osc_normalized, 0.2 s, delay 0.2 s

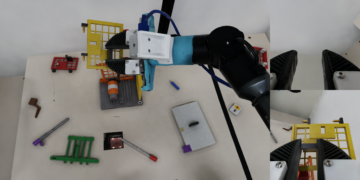R 389 1 313, 31 88 -36, 88 -13 45, 24. L 400 401 275, 91 26 -32, -20 -41 -89, 37. Camera 119 -21 686, 41 -5 -91, -13 -99 0

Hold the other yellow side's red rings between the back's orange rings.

[0.004, 0.001, 0.002, 0.000, 0.000, 0.000, 1.00, 0.084, -0.116, 0.100, 0.145, -0.089, -0.133, 0.11]
